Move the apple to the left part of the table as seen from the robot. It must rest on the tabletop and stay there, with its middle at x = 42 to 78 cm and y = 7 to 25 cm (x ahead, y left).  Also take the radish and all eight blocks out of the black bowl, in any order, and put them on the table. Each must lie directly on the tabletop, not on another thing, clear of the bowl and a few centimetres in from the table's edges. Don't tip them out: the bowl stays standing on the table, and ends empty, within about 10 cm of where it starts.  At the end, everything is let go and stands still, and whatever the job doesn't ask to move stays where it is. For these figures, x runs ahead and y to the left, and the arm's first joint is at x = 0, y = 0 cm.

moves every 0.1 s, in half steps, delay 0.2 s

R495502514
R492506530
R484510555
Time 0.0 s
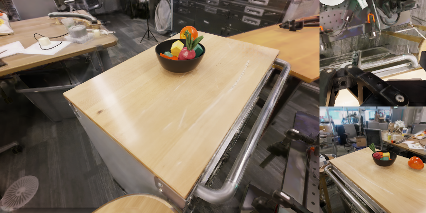C545 R572523289507596472423487437087e666447244

R479514579
R473514596500502498500
R471514604500506496500
R469512606502510494500
R467512606503512492500
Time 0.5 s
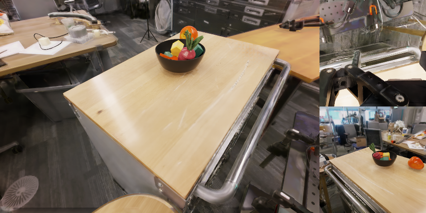C545 R569525300505596473422487439087e660443248

R467512606505514492500
R469512606505516492500
R469512606507520492500
R469512606507522490500
R469514606507524490500
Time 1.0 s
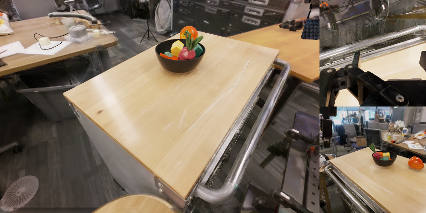C545 R563529317504597475416490446087e648437256

R469514606507526490500
R469516606507528490500
R469516606509528493500
R469516608509528493500
R471516606509530493500
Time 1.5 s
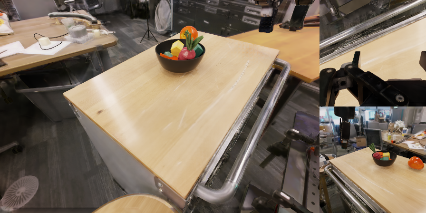C545 R559532331504597478410494458087e638434264

R471516606509530491500
R471516606509530491500
R469516608509530493500
R469516608509532493500
R471518608509532493500
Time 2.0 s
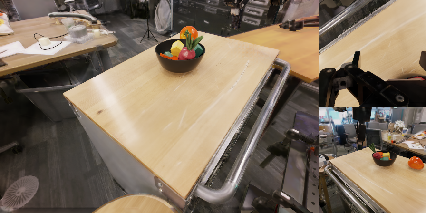C545 R554535348503598483403498474087e629434274

R471518608509532493500
R471518608508532495500
R471518608508532495500
R471518608508532495500
R471518608508532495500
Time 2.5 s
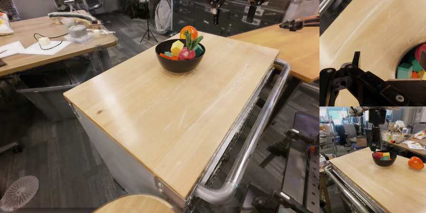C545 R548539366501599487400501495087e619436286

R469518608508532495500
R469518610508530495500
R469518610508530495500
R471518610508530497500
R471518610508528497500
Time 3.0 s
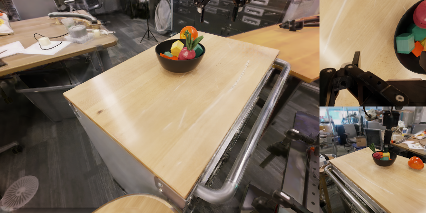C545 R543542383501600491401502514087e611440296

R471518610508528497500
R469518610508526497500
R468518612508526497500
R468518612508524499500
R469518610506522498500
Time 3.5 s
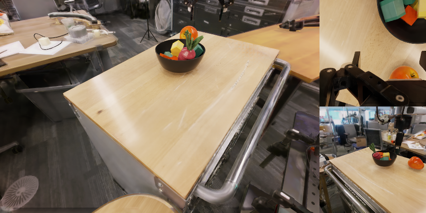C545 R538546399500600496405501530087e604447306

R476512585504516498500
R477510575502514498500
R480506565500512498500
R482504561500512498500
R485502551500510498500
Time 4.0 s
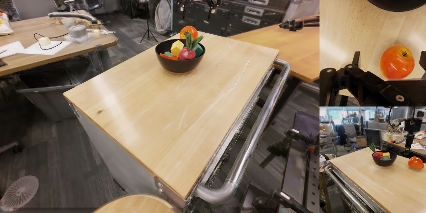C545 R534549414500600500408500538087e598455315

R487502545498510498500
R489500539498508500500
R490500535498506500500
R492498532498506500500
R492498526496506500500
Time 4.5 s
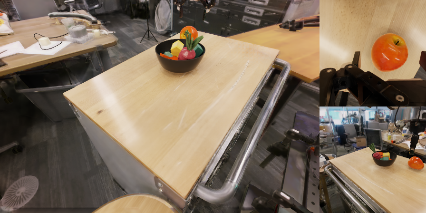C545 R532550421500600501409499542087e595460320

R492498526496506500500
R490498525
R493498522
R493498516
R495498512
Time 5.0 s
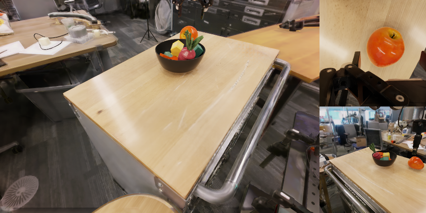C545 R531550424500600501409500542087e594464322

R495496508
R498496506
R498496504
R498496504
R498498504
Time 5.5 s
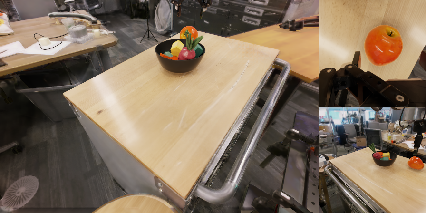C545 R530550425500600500410500543087e593466324

hold
hold
hold
hold
hold
